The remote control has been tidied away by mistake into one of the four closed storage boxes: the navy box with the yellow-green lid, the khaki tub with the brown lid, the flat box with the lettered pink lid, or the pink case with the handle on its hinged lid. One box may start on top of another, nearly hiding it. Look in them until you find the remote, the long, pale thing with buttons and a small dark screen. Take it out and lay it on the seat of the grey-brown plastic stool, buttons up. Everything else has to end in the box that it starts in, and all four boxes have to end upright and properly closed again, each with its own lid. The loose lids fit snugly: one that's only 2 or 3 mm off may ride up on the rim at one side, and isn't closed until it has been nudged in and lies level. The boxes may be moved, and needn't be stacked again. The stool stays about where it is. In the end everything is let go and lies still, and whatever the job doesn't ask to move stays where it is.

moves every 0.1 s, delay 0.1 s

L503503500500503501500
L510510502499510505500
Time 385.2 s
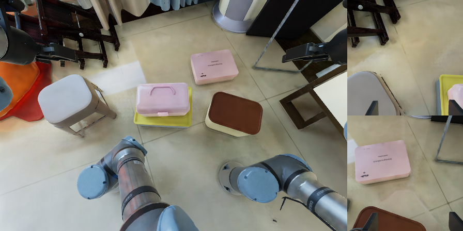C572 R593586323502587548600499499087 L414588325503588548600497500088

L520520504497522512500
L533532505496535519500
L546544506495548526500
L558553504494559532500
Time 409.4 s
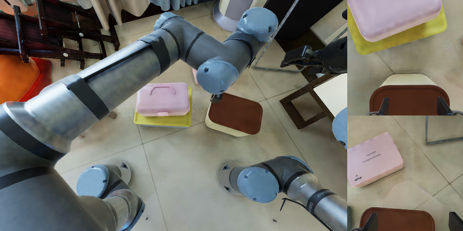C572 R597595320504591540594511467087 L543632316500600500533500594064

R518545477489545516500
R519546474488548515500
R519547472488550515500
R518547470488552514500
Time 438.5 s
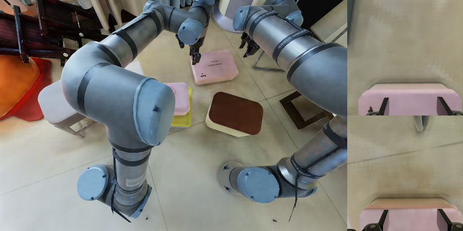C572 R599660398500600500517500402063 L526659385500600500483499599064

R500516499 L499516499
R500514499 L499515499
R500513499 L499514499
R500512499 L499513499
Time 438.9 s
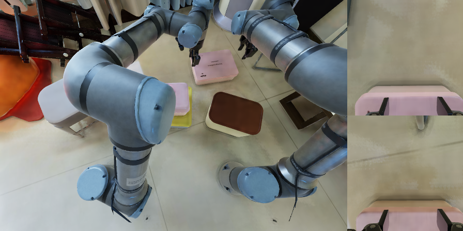C572 R599663398500600500517500402063 L526663385500600500483499599064

R500511499 L499512500
R500510499 L498511500
R500509499 L498510500
R500507499 L499509499
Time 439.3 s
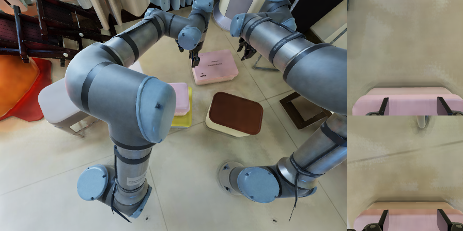C572 R599665398500600500517500402063 L526665385500600500483499599064

R500506499 L499508499
R500506499 L499508499
R500506499 L499508499
R500506499 L499507499
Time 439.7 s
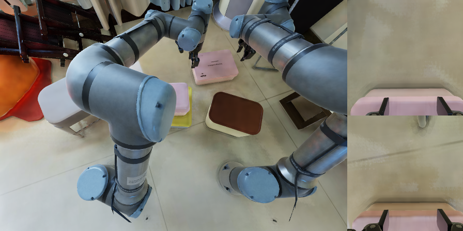C572 R599667398500600500517500402063 L526666385500600500483499599064

R500506498 L499507499
R500506498 L499507499
R500505498 L499507499
R500505499 L499507499
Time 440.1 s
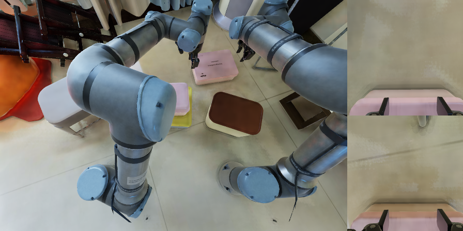C572 R599668398500600500517500402063 L526667385500600500483499599064

R500505499 L499507499
R500505499 L499507499
R500505499 L499507499
R500506499 L499507499
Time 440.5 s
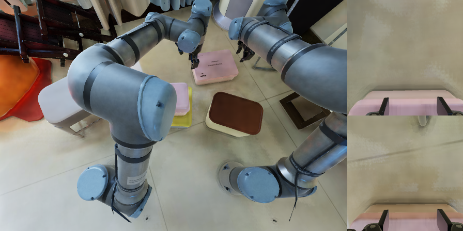C572 R599669398500600500517500402063 L526668385500600500483499599064

R500505499 L499506500
R500504499 L499505500
R500503499 L499504500
R500502499 L499504499
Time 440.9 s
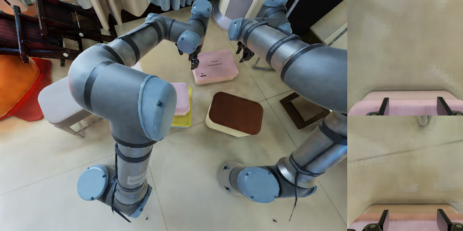C572 R599670398500600500517500402063 L526669385500600500483500599064

L499503499
L499503499
L499502499
hold
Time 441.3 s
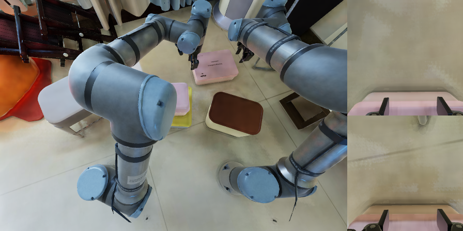C572 R599670397500600500517500401063 L526670385500600500483500599064

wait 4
R500504500 L501503500
R500508500 L501507500
R500513500 L501513500
R500518500 L501517500
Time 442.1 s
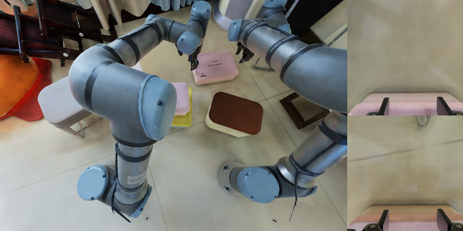C572 R599671397500600500517500401063 L526671385500600500483500599064

R500520500 L501520500
R500522500 L500522500
R499520500 L501520500
R499518500 L501518500
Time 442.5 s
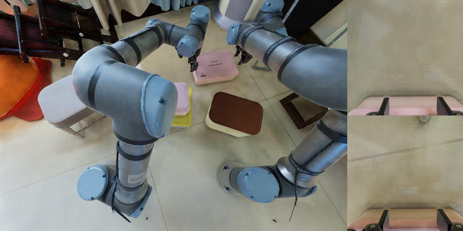C572 R599676397500600500517500401063 L526676385500600500483500599064

R497513500 L503513500
R496509499 L504509500
R494505499 L507505501
R492503499 L509503501
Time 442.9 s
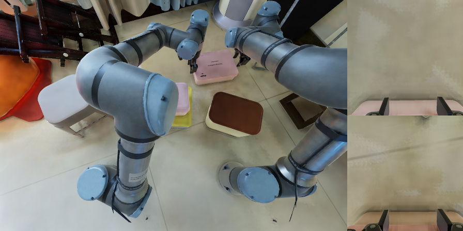C572 R598679397500600500517500401063 L526679385500600500483500599064

R494502499 L508501501
R495501499 L506500501
R497498500 L504497500
R498495500 L503495500
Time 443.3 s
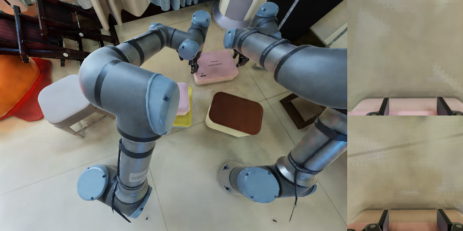C572 R597679397500600500517500401063 L527679385499600500483500599064

R498491500 L503491500
R498487500 L503487500
R498483501 L503484500
R498481501 L503481500
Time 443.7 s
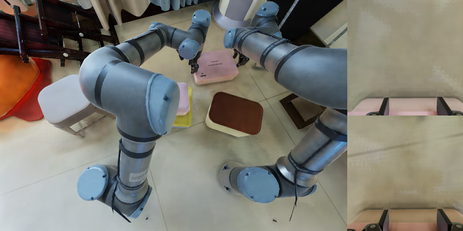C572 R597678397500600499517499401063 L527678385499600499483500599064

R498479501 L503477500
R498477501 L503475500
R498475501 L503473500
R498477501 L503476501
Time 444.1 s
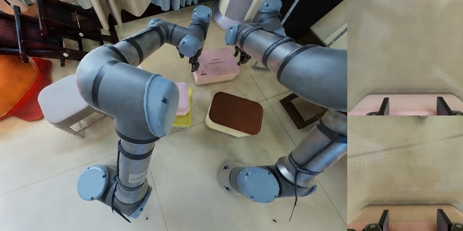C572 R597673397500600499517499401063 L527673385499600499483500599064

R498477501 L503476501
R498476501 L503475501
R498475501 L503474500
R498473501 L503472500
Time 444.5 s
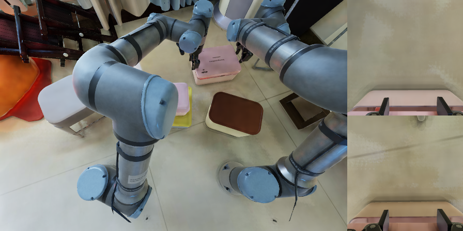C572 R597668397500600499517499401063 L527669385499600499483501599064

R498473501 L503472500
R498472501 L503471500
R498472501 L503471500
R498472501 L503471500
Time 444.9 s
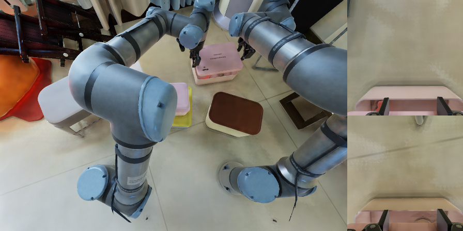C572 R597663397500600499517499401063 L527663385499600499483500599064

R498472501 L503471500
R498472501 L503471500
R498472501 L503471500
R498472501 L503471500
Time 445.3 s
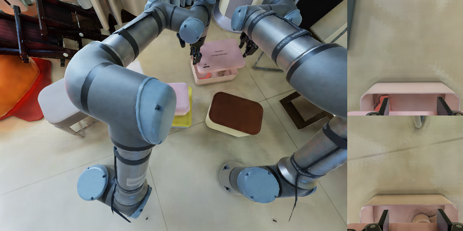C572 R597657397500600499517499401063 L527657385499600499483500599064

R498472500 L503471500
R498474500 L503473500
R498480500 L503478500
R498486500 L503484500
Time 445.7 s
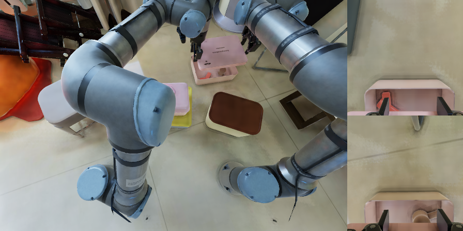C572 R597651397500600499517499401063 L527651385499600499483501599064

R498491501 L503489500
R498494501 L503493500
R498495501 L503494500
R498496501 L503495500
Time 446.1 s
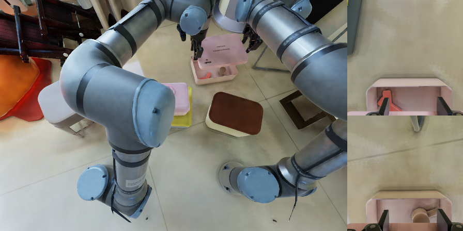C572 R597649397500600499517499401063 L527650385499600499483500599064

R498497500 L503496500
R498497500 L503496500
R498497500 L503496500
R498497500 L503496500
R498497500 L503496500
R498497500 L503496500
R498498500 L503496500
R498498500 L503496500
R498498500 L503496500
R498498500 L503496500
R498504500 L503502500
R498510500 L503508500
R498516500 L503514500
R498517500 L503516500
R498520500 L503519500
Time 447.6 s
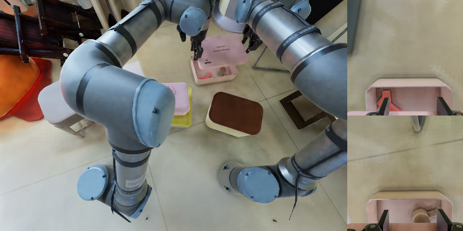C572 R597651397500600500517500401063 L527651385499600500483500599064

R498521500 L503520500
R498523500 L503522500
R498524500 L503523499
R498522500 L503521499
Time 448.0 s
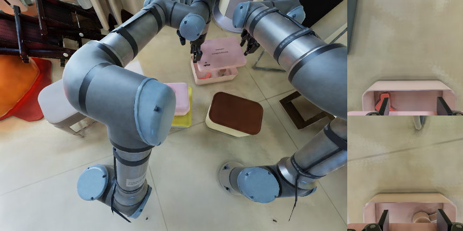C572 R597656397500600500517500401063 L527656385499600500483500599064

R498523500 L503521499
R498523500 L503522499
R498524500 L503523499
R498524500 L503523499
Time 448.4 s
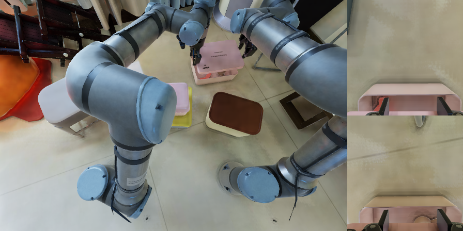C572 R597662397500600500517500401063 L527662385499600500483500599064

R498522500 L503521499
R498521499 L503520500
R498520499 L503519500
R498519500 L503518500
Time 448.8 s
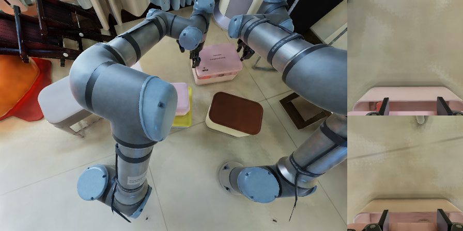C572 R597667397500600500517500401063 L527667385499600500483500599064

R498517500 L503517500
R498516500 L503515500
R498514500 L503513499
R498511500 L503510499
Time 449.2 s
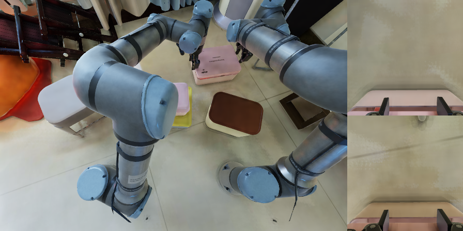C572 R597671397500600500517500401063 L527671385499600500483500599064

R498509500 L503508499
R498508500 L503507499
R498508500 L503507499
R498508500 L503507500
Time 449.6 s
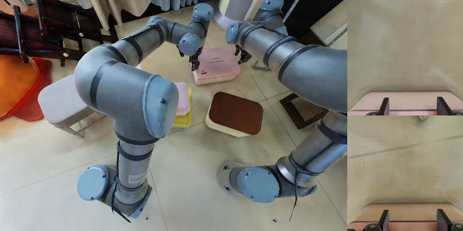C572 R597673397500600500517500401063 L527673385499600500483500599064

R498508500 L503507500
R498508500 L503507500
R498506500 L503505500
R498506500 L503505500
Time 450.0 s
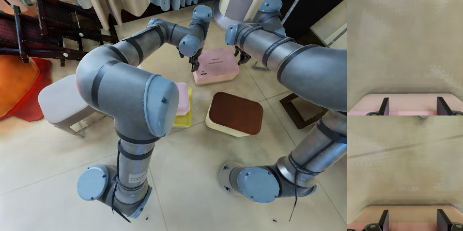C572 R597675397500600500517500401063 L527675385499600500483500599064

R498506500 L503504499
R498505500 L503504499
R498505500 L503504499
R498505500 L503504499
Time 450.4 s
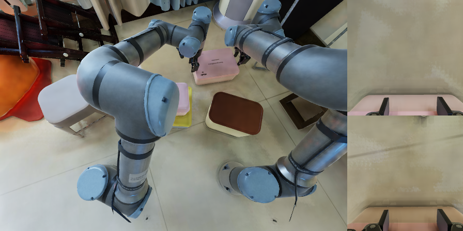C572 R597676397500600500517500401063 L527676385499600500483500599064

R498505500 L503504499
R498505500 L503504499
R498504500 L503504500
R498504500 L503504500
